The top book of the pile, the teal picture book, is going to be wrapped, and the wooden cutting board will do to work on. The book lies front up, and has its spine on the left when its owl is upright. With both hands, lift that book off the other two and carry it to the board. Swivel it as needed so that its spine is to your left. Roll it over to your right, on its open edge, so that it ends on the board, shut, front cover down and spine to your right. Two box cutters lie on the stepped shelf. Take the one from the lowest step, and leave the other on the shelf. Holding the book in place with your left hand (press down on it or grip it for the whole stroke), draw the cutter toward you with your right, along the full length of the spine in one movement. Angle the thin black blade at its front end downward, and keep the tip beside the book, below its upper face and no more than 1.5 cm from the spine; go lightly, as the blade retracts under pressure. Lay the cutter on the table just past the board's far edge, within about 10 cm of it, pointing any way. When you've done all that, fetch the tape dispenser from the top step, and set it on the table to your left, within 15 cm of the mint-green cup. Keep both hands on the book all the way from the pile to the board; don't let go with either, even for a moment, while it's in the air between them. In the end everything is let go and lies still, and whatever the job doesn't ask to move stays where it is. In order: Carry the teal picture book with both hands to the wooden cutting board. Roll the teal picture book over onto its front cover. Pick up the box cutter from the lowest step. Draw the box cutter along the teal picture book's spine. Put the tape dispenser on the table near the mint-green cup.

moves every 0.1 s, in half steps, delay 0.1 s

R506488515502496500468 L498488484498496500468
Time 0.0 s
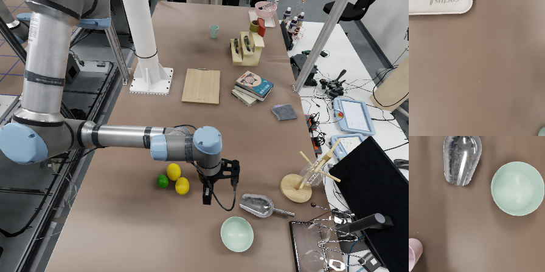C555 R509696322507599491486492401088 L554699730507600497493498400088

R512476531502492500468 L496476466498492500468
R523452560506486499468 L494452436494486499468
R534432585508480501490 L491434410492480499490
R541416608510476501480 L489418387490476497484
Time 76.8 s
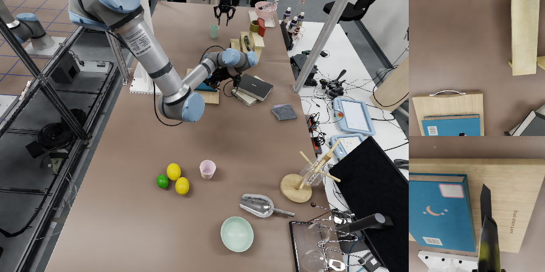C555 R510718501432570522486517403027 L535677592495594466599501488047

R496502482514494500490
R497502488508496501490
R497502492
R499502494
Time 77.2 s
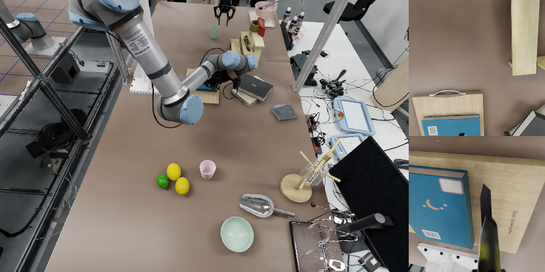C555 R510718499431568525489524404027 L535677592495594466599501488047

R499502494
R500502496
R500502496
hold
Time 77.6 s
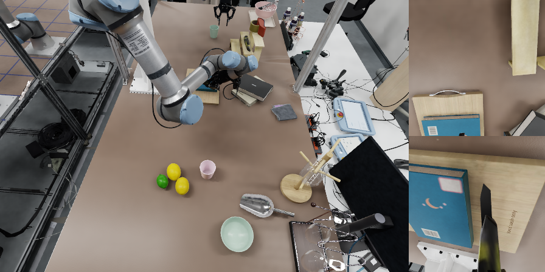C555 R510718499431567525489525404027 L535677592495594466599501488047

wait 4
L500502496500502498500
L498512486500510496500
L496526470501522492500
L492544449503536488500
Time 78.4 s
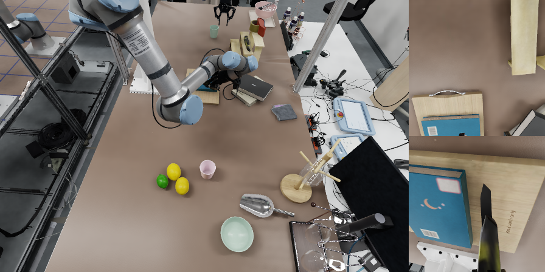C555 R509718498431567525489524404027 L535677591495594466599500487047

L487560427504552483500
L481576406505566477500
L472588386505578475500
L462598370505590471500
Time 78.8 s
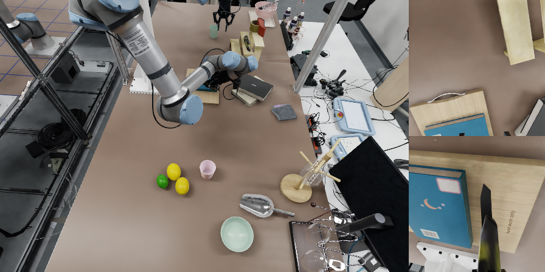C555 R509718498431567525489524404027 L534684584495595469595494468047

L451604357504598469500
L439608346504604467500
L427608340504606467500
L416604335502608468500
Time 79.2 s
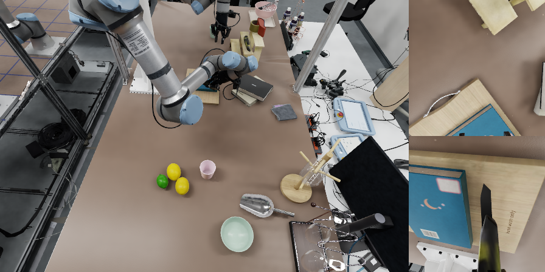C555 R509718498431567525489524404027 L529696567496596472573484434047

L408598336502606470500
L403590342501602472500
L400580353501596474500
L404570366501586476500
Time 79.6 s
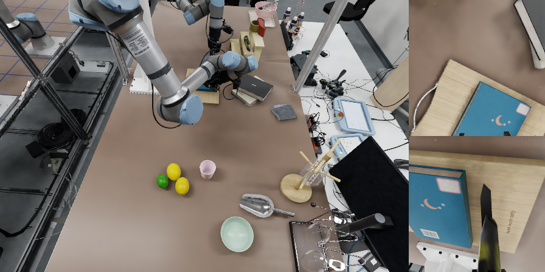C555 R509718498431567525489524404027 L518708548497597475535478409047

L410558384500574480500
L424546406500560482500
L441532430499544488500
L460522454499528492500
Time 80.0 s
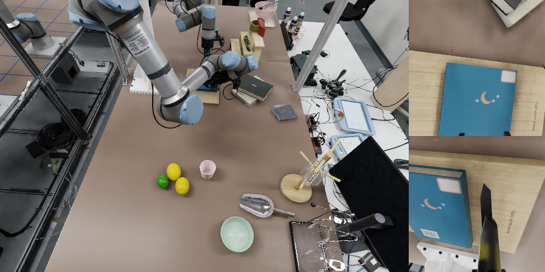C555 R510718498431567525489524404027 L508715534498597476503476403047

L477512473500518496500
L488508485500510498500
L493504493
L495502495
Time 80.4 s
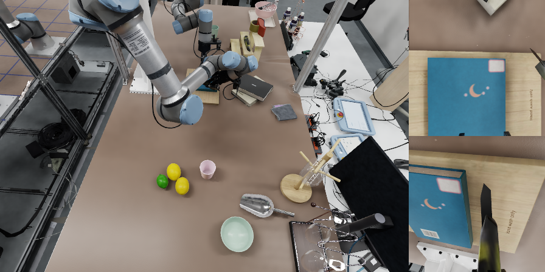C555 R510718498431567525489524404027 L504717530498597476493476403047

L498502496
hold
hold
hold
